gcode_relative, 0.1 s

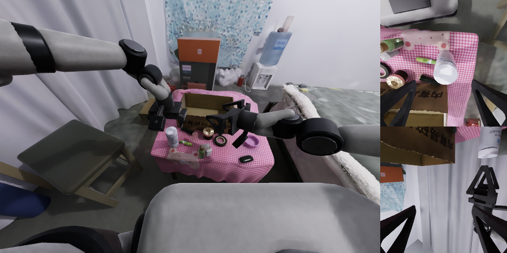R 382 -35 207, 71 66 -26, -68 73 0, 89. L 387 142 140, -1 -2 -100, 14 99 -2, 89. Base. Camera 65 59 461, 70 1 -72, 0 -100 -1

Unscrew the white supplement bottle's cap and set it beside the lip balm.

T2 G91 G1 X-0.2 Y1.1 Z-0.2 A0.2 B0.0 C0.1 S88.9
